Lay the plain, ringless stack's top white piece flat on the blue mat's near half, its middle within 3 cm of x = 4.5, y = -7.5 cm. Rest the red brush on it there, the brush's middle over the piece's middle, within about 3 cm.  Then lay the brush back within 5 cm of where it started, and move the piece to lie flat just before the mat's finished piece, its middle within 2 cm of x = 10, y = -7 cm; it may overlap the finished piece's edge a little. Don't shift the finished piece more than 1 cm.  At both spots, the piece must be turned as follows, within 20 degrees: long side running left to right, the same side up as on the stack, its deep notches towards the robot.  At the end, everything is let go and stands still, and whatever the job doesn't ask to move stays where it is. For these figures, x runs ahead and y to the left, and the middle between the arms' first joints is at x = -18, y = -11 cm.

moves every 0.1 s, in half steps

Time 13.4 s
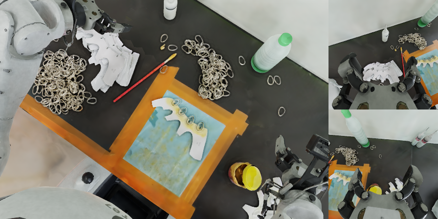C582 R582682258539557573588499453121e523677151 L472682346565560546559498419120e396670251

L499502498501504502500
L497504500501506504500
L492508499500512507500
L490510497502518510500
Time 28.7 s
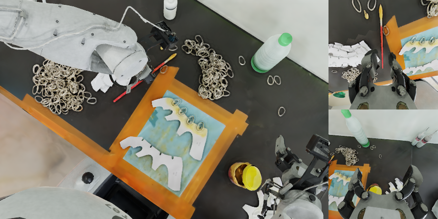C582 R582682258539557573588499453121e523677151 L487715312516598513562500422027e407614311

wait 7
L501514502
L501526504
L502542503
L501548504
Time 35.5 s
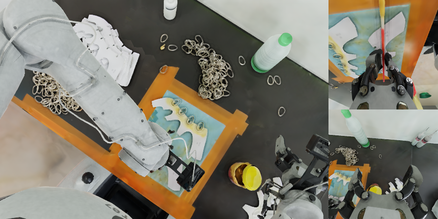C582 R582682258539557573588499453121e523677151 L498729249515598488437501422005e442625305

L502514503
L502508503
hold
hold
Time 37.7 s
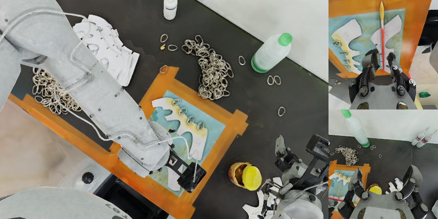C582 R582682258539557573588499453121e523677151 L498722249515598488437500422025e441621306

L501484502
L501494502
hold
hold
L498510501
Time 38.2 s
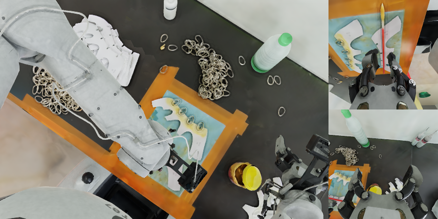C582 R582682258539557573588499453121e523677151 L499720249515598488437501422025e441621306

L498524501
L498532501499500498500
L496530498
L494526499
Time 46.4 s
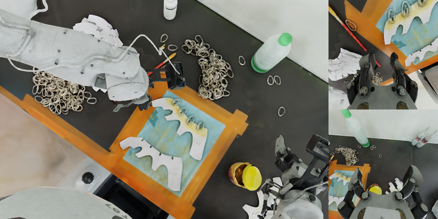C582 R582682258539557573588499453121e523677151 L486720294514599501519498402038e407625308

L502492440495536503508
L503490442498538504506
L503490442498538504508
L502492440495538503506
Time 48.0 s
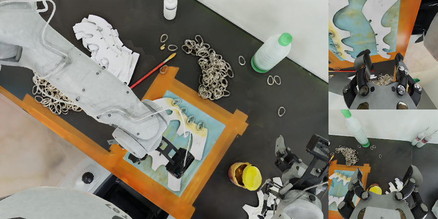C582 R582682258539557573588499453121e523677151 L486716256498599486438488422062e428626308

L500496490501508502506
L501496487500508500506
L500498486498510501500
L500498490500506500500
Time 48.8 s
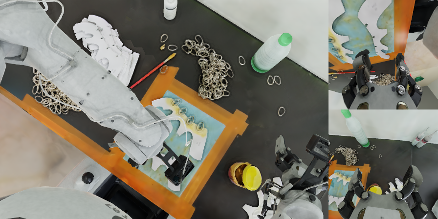C582 R582682258539557573588499453121e523677151 L486715254497599486434487426067e431624308

hold
hold
L495512503
L491522509
L483538514
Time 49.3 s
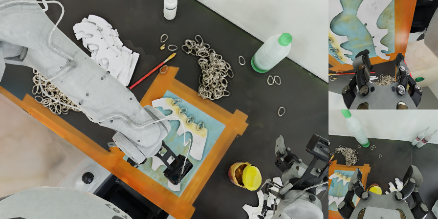C582 R582682258539557573588499453121e523677151 L486717254497599486433488426067e431624308

L483544514
L483538510
L490532507
L493530505
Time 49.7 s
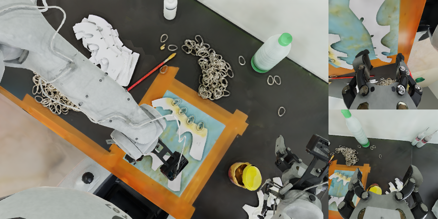C582 R582682258539557573588499453121e523677151 L483725256497599486434488426067e429627307

L495526503
L496520501
L497518500
L497512500
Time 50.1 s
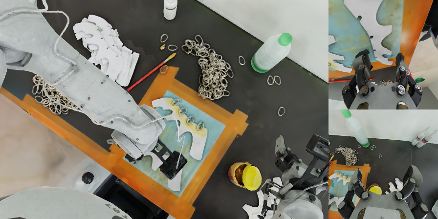C582 R582682258539557573588499453121e523677151 L483728256497599486434488426067e429628307

L498512501
L498514501
L497516500
L497512500
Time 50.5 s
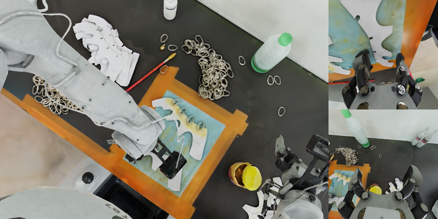C582 R582682258539557573588499453121e523677151 L483731256497599486434488426067e430629306

L498508501
L500504500
L500502500498500501460
L498502501498500501460
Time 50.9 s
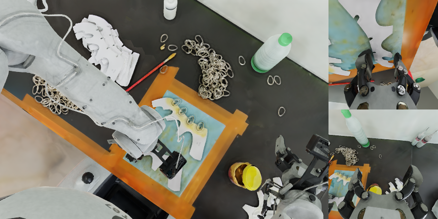C582 R582682258539557573588499453121e523677151 L483731256497599486434487426052e430630306

L500502500500500500460
L500502500500500500460
L500502500500500500460
L500502500500500500460
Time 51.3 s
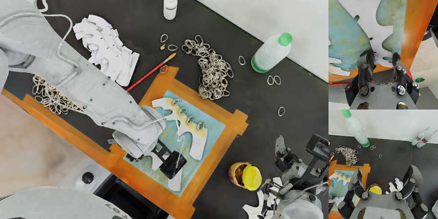C582 R582682258539557573588499453121e523677151 L483731256497599486434487426048e430629306

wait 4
L498488501
L500476503
L508470519500504500490
L520470535500508500490
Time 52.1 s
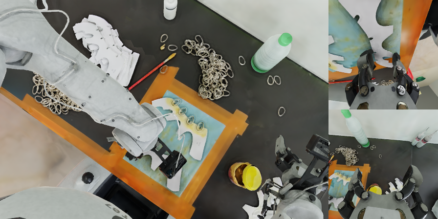C582 R582682258539557573588499453121e523677151 L482728257496599485433486427048e429628307

L525480549502510499490
L526490550502508499490
L521494544502506499490
L515494528
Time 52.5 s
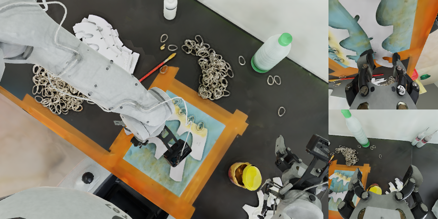C582 R582682258539557573588499453121e523677151 L486726266495599486428486432048e430625308

L511502519500502500490e499506498
L512508516500504500490e499510496
L509510513
L507508510
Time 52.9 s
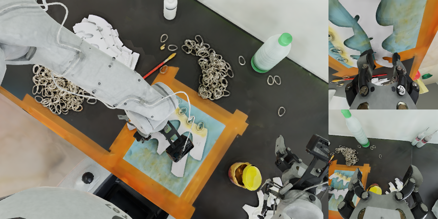C582 R582682258539557573588499453121e523677151 L488728270494599486427486433048e430626308

L505506507499502498490
L502508503
L501510502
L500512500
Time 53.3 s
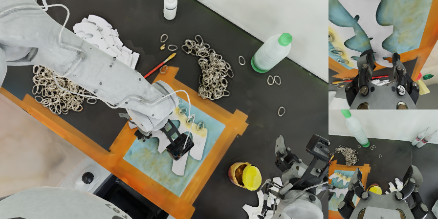C582 R582682258539557573588499453121e523677151 L488730270495599486426487434048e431627307

L500506497
hold
hold
hold
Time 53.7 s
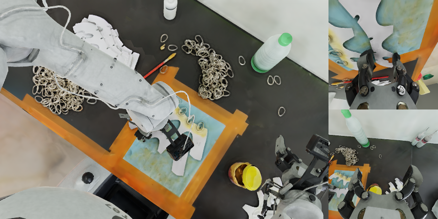C582 R582682258539557573588499453121e523677151 L488731270495599486426487434048e431627307

L500498500500500500515
L500498500500500500515
L500500500500500500513
hold
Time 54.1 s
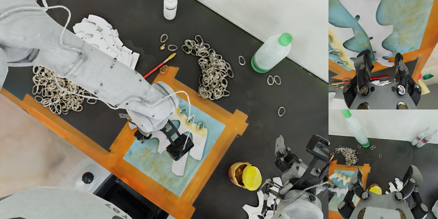C582 R582682258539557573588499453121e523677151 L488731270495599486426487434061e431627307

hold
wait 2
L500484500
L500468500
L501442504
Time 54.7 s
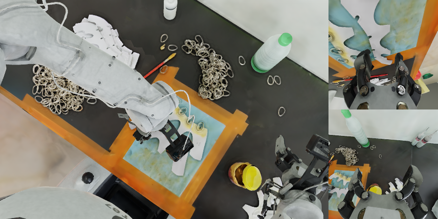C582 R582682258539557573588499453121e523677151 L488726270494599485426486434061e430625308

L497426507
L491416509
L483414507
L483430507e464468511
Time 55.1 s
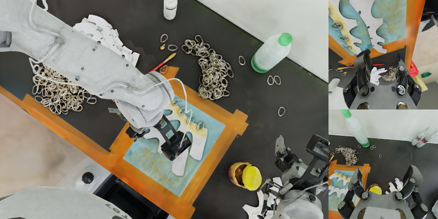C582 R582682258539557573588499453121e523677151 L485712270494599485426486434061e425617311

L486446508e470476506
L491472504
L500490503
hold
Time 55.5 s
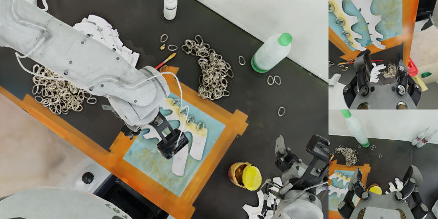C582 R582682258539557573588499453121e523677151 L483706271495599486426486434061e421615312

hold
hold
hold
hold
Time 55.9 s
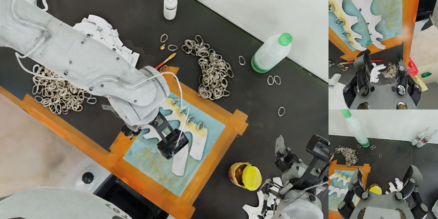C582 R582682258539557573588499453121e523677151 L483706271495599486426487434061e421615312

hold
hold
hold
hold
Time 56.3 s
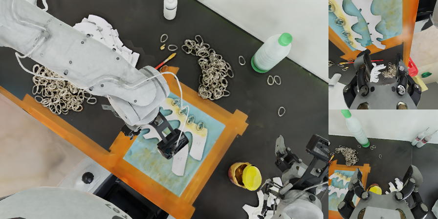C582 R582682258539557573588499453121e523677151 L483706271495599486426487434061e421614312

hold
hold
hold
hold
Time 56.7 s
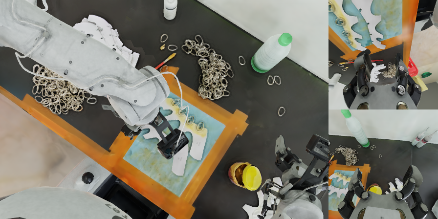C582 R582682258539557573588499453121e523677151 L483706271495599486426487434061e421614312

done
